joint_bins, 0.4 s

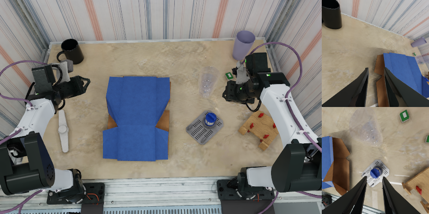R joints 2 76 64 -54 -14 11, 305 -255 174, 39 26 -88, -4 -95 -30, 30. L joints 11 79 49 -12 33 -11, 383 285 173, 71 -41 -57, -11 -87 48, 31. Camera -169 -2 936, 50 0 -87, -2 -100 -1

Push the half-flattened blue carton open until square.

150 123 113 130 109 123 85 134 150 142 112 160 129 85
